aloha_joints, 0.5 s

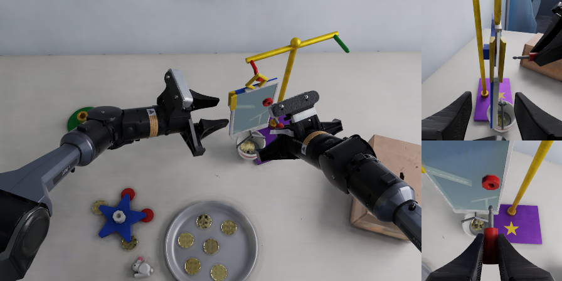R joints 21 87 -57 -6 23 7, 373 -131 200, 63 25 -74, 39 -92 2, 14. L joints -18 111 -68 82 -47 -56, 409 1 210, 36 -87 -34, -93 -37 -3, 45. Camera 2 -2 862, 47 2 -88, 2 -100 -1
[-0.318, 1.934, -1.187, 1.440, -0.821, -0.980, 0.45, 0.370, 1.518, -0.994, -0.108, 0.402, 0.126, 0.14]

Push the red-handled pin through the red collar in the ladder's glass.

[-0.324, 1.941, -1.192, 1.437, -0.821, -0.980, 0.44, 0.371, 1.510, -1.011, -0.090, 0.414, 0.113, 0.00]
